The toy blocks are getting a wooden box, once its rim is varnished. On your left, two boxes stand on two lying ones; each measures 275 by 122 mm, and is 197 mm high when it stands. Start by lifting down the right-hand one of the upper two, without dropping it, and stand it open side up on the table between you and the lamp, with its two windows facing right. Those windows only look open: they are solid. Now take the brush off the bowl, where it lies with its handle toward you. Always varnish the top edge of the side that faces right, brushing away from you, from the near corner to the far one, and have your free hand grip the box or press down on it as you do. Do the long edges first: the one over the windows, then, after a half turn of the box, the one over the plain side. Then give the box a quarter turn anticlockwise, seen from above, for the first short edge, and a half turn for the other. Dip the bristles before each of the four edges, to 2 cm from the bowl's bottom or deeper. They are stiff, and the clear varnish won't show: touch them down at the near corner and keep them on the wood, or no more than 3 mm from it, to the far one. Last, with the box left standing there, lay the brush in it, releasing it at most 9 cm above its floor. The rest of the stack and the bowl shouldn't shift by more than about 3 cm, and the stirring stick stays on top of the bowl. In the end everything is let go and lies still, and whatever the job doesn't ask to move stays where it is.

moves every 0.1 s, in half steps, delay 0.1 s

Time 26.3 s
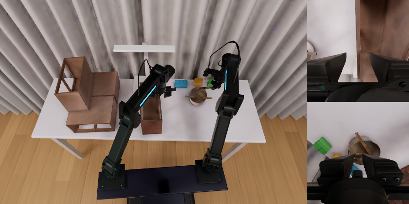C559 R586731417491599508437500422016 L502724395501599511400502496045

R496500496 L500506494
R496500496 L500506494
R496500496 L498506496
R496500496 L498504496
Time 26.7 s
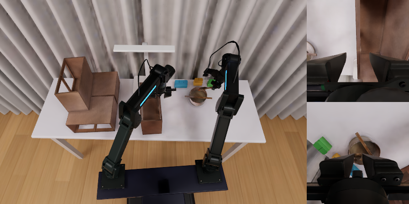C559 R586731417491599507438501422016 L502724394502599510400502496045

R496500498 L498504498
L498504498
hold
hold
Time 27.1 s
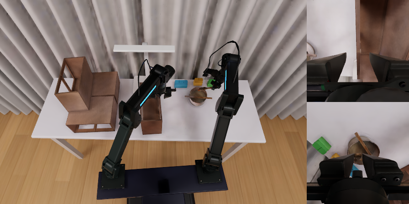C559 R585731417491599507438500422016 L502725394502600509400502495045

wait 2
L500514502
L500528502
L502544506500500500488
L503548508500500498488
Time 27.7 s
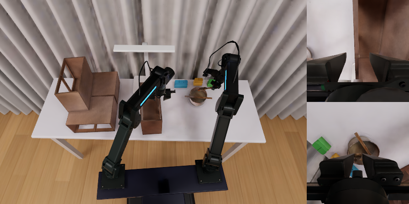C559 R585731417491599507438500422016 L501729393500600507400500495043

L503534508500500498492
L503526508502500498490
L504526506502500498491
L504520504502502498494
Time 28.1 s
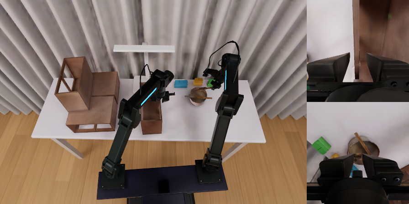C559 R585731417491599507438500422016 L501737394500600506400501494028

L504504504504502498475
L502496504504502498475
L502494504502502498487
L498494504502500502495
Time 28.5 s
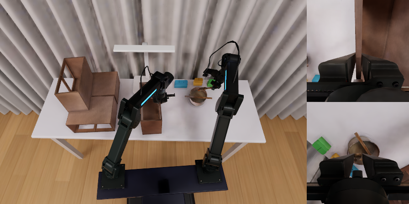C559 R585731417491599507438500422016 L502739394502600506400502494006

L498494504502502502495
L498494504502502502495
L498480504
L498468502
